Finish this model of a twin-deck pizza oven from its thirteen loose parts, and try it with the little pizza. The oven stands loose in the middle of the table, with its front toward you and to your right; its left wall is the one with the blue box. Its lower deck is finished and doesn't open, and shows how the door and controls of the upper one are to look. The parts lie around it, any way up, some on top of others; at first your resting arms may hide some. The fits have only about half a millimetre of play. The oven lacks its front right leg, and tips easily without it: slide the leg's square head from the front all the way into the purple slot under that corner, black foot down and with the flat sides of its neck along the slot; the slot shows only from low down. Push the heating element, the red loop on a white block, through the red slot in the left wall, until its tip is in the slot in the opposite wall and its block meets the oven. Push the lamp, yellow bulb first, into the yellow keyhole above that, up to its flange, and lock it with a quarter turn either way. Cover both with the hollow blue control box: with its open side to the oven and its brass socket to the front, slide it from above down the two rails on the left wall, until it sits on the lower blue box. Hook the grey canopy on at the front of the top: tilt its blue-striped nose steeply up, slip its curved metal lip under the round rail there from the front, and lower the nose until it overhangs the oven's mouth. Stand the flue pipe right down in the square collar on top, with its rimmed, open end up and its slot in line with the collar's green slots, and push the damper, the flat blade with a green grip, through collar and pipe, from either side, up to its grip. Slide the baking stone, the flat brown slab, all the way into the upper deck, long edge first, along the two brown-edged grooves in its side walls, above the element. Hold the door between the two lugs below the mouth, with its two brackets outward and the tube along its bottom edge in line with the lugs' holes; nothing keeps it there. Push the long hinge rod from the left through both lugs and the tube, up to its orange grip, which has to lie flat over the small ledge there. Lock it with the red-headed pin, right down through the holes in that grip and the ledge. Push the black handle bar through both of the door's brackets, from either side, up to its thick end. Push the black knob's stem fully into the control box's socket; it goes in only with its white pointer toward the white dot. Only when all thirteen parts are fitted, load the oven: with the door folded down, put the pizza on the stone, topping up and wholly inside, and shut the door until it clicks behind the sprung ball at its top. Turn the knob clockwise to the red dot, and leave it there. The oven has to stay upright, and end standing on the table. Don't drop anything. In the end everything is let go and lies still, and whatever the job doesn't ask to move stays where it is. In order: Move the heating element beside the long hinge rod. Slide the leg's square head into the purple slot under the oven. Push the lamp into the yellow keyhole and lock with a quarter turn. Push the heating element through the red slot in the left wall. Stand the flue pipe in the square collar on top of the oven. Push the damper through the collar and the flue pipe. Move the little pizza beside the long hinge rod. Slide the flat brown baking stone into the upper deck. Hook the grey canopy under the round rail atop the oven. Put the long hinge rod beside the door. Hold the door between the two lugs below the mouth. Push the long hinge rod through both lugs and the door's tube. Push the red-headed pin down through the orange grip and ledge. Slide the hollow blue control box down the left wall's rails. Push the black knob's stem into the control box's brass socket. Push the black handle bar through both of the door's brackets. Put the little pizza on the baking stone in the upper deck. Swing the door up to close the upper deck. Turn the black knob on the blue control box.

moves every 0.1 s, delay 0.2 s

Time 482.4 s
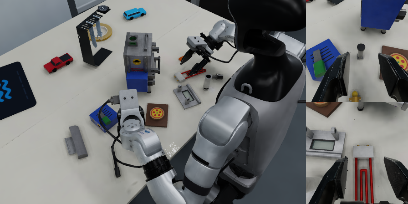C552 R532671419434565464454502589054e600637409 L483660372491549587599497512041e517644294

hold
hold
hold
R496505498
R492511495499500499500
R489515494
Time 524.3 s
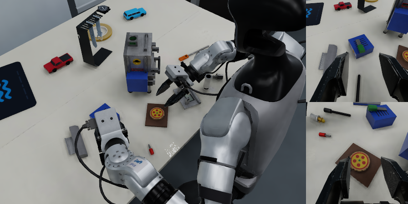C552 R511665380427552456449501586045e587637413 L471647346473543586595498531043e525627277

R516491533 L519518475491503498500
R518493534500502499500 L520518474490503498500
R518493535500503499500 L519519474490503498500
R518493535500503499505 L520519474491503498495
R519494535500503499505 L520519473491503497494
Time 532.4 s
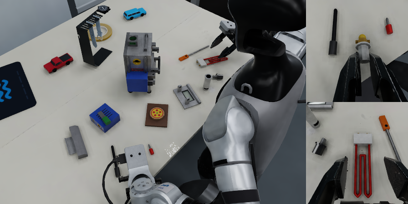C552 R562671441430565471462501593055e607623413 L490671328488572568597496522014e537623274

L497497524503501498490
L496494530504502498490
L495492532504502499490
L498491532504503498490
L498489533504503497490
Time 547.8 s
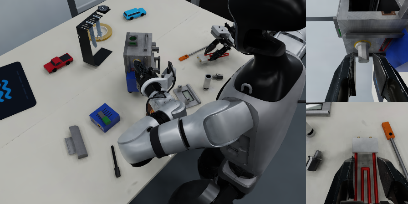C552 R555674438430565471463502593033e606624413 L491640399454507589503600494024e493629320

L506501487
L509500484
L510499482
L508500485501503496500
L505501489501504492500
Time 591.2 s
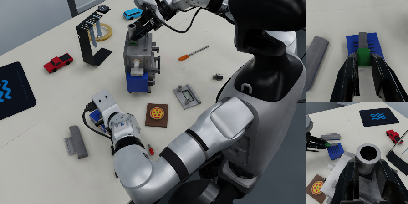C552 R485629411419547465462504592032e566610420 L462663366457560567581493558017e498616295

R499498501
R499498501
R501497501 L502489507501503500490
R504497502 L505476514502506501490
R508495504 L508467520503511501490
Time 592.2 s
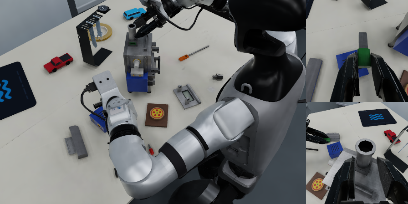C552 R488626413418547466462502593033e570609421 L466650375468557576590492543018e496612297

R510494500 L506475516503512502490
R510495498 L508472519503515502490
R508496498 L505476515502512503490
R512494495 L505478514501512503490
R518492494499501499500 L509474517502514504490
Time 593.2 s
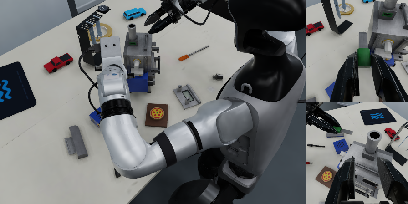C552 R501623410418547468465502594033e580607422 L477629390499550587600496504018e492609305

R515514469499502500515 L519508513500506501490
R515518467499503500508 L523512515500505501490e497515512
R512519468499502501512 L516507513501504501490e497512512
R509522469499502501512 L505500510
R508525471499502501506 L497496509
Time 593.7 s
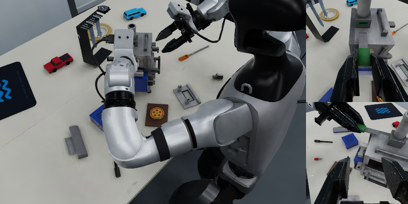C552 R509629396417547470467502594052e588611422 L487631397510550586600495492018e490612310

R507529472499502500511e497527497 L498497508
R506532474500503500511e495531495 L497497507
R504532478501503500506 L498498505
R503535482502503500500 L498497504
R503538483 L498497503
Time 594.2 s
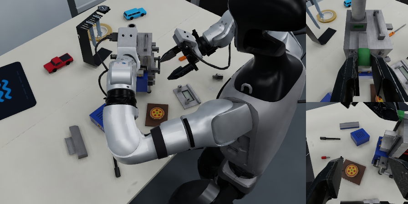C552 R511641384416546472470503595068e588622420 L486631399509550586600496492018e490613313

R503539484501502499500 L498497503
R502538488 L499497503
R502536491 L499497503
R502533495501501500500 L499498502
R502527493 L499499501
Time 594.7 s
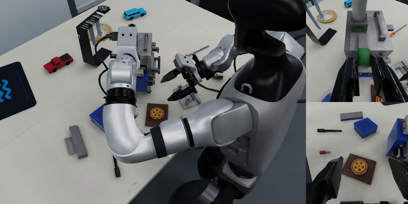C552 R512657378415546475473503596068e588633415 L486631399509550586600497492018e490613313

R502520493
R502517494
R503516495
R503514496
R503512495
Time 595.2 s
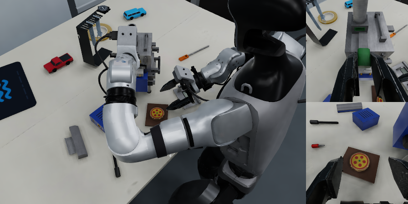C552 R511665378414546477475502597068e589638412 L486630399508550586600497492018e490613314

R503511494
R503512494
R503512494
R503509494
R504506494
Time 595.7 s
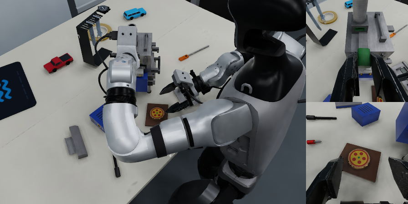C552 R511669378414546477475501597068e590639411 L486630399508550586600497492018e490613314

R504504493
R504503493
R504503494
R504503494
R503502495
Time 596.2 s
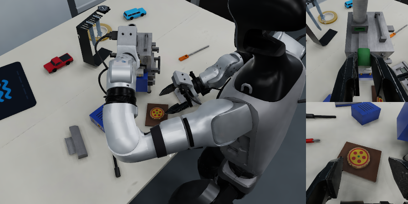C552 R511670378414546477475502597068e590639410 L486630399508550586600497492018e490613314

R502501496
R501500497
R501500498
hold
hold
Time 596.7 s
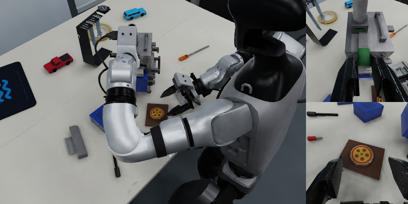C552 R512671377415546475474503596068e590640410 L486630399508550586600497492018e490613314

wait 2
L498500501500498500490
L496499501500497500490
L497499502
hold
L501501501
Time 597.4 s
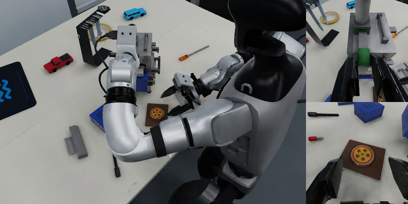C552 R512671376415546475473503596068e591640410 L485630400506549587600499494018e490613314

hold
L501501501
L501502502
L501502502
L500502502
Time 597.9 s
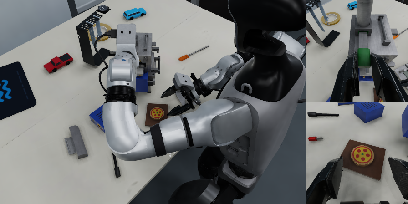C552 R512671376415546475473503596068e591640410 L485630401506549587600498494018e490613315

hold
L500501501
hold
hold
L500500500
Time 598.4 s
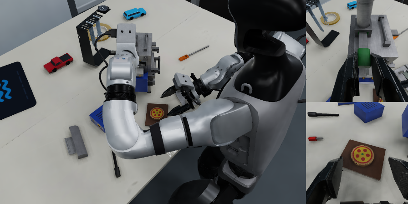C552 R512671376415546475473503596068e591640410 L485630401506550587600498494018e489613316

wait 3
L499500498
L499500496
L500500497
L502501498
L503502499
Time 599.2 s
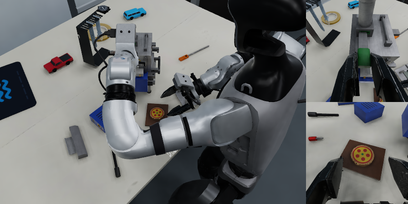C552 R512671376415546475473503596068e591640410 L484630401505550587600498495018e489613316

L502502499
L501501499
L501502499
L501501499
hold
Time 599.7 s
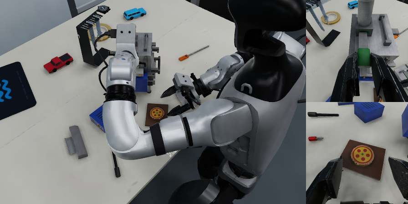C552 R512671376415546475473503596068e591640410 L484630401505550587600498495018e490613315

hold
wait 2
L500501500499501499490
L501501501
hold
L500501502
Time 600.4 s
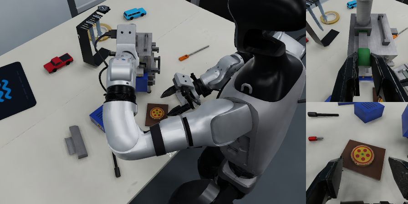C552 R512671376415546475473503596068e591640410 L485630401507550587600497494017e490613315

L500500502
L500500502
hold
L499501502
L499500502
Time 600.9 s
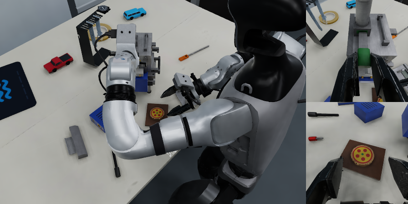C552 R512671376415546475473503596068e591640410 L485630401507550586600496494018e489613316

hold
L499500502
L500500502
L500500503
L500500504
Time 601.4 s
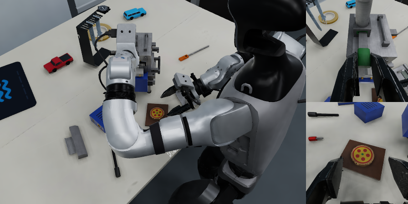C552 R512671376415546475473503596068e591640410 L485631402507550586600496494017e489613317

L500500506
L500500508
L500500508
L500500508
L500500507
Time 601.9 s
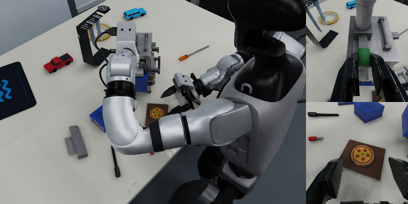C552 R512671376415546475473503596068e591640410 L485631404507550586600496494018e489614319

L500500508
L500500508
L500500508
L500500507
L500500507
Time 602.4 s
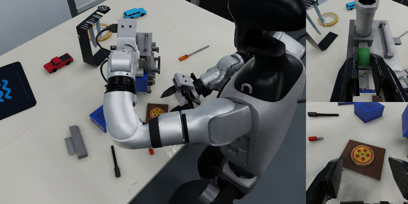C552 R512671376415546475473503596068e591640410 L485631408507550586600496494018e489614322

L500500506
L500500505
L500500504
L500500503
L500500502
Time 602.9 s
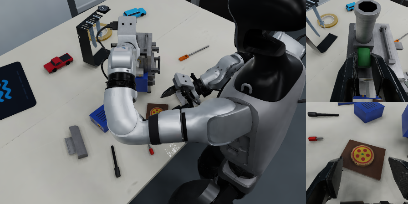C552 R512671376415546475473503596068e591640410 L485631410507550586600496494018e489614325

L500500502
L500499503
L500500500
L500500500
hold
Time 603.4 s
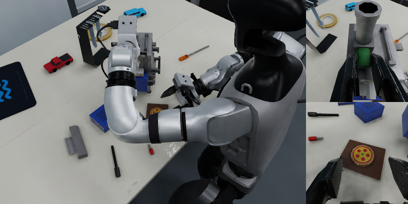C552 R512671376415546475473503596068e590640410 L486631411508550586600496493018e489614325

hold
hold
R494504498501502499500
R488509496501503498500
R485515496501503497500
R486518498501503496500
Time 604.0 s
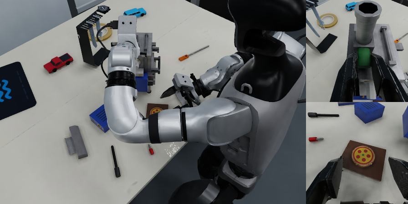C552 R510671375415546476474503597068e589641409 L485631410507551586600496494018e489614325

R487516499502502497500
R488514499
R491511500
R492508500
R494502500
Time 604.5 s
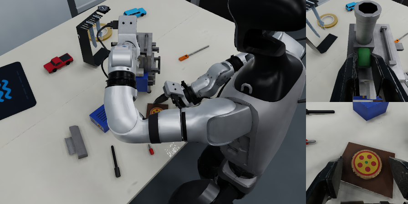C552 R505678374416550479477503597068e583645406 L485631410507551586600496494018e489614325

R496501500
R497499499500500501491
R498499500500500501491
R498499500500500501495
R498499499
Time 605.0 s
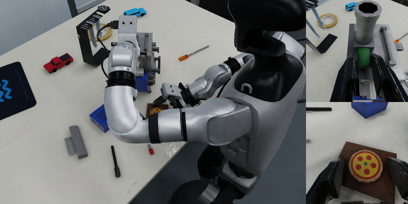C552 R504679374416550479478502597060e582645405 L485631410507550586600496494018e489614325

hold
hold
R499500500500500500460
R500500500500500500460
R500500500500500500460
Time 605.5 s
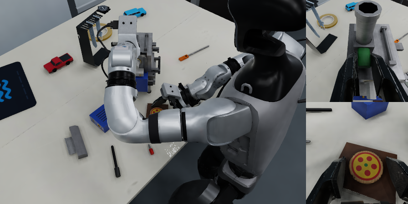C552 R504678374415549479477502597048e582645405 L485631410507550586600496494018e489614325

R500500500500500500460
R500500500500500500460
R500497500
R500494500
R500485499
R500478500
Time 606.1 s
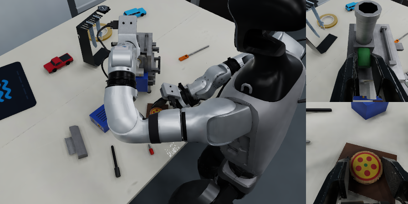C552 R504678373415549479477502597048e581645405 L485631410507550586600496494018e489614325

R501484500
R501493500
hold
hold
hold
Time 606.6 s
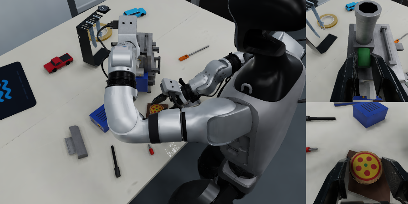C552 R503673373415549478477502597048e580644407 L485631410507550586600496494018e489614325

hold
hold
hold
L500500500500500499514
L500500500500500499512
L500500500500500499509
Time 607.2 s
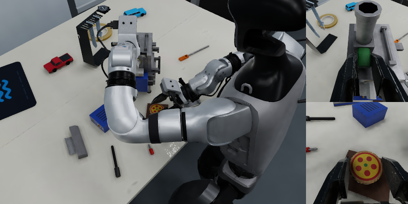C552 R503672373415549479477503597048e580644407 L485631410507550586600496494019e489614325

L499501498
hold
hold
R507492507499501500490 L499499497
R513483514499503500490 L499498495
R517480524498506500490 L500496492
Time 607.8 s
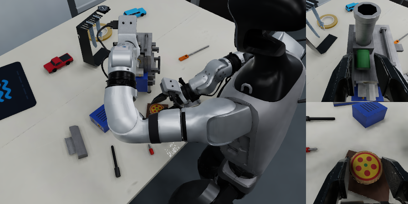C552 R504672374415549479477503597048e582643408 L485630410507550586600496494028e489614325

R518482527496508501490 L503494491
R514487525496507501490 L503494492
R510488526496508502490 L503494491
R510491531496509502490 L503494489
R512494536497510501490 L503493487
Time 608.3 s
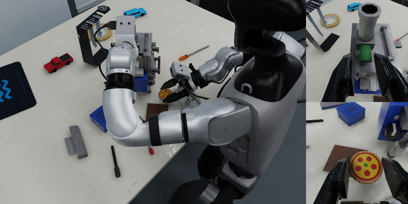C552 R511665386414549487488505599048e592637412 L484628407506550586600497495028e489612322

R512496537497510502490 L500492487
R511498539498511502490 L497492486501503498500
R511501541498512501490 L494493486501503497500
R511502542499512501490 L495501484502503497500
R513504542500512501490 L496508482503502497500
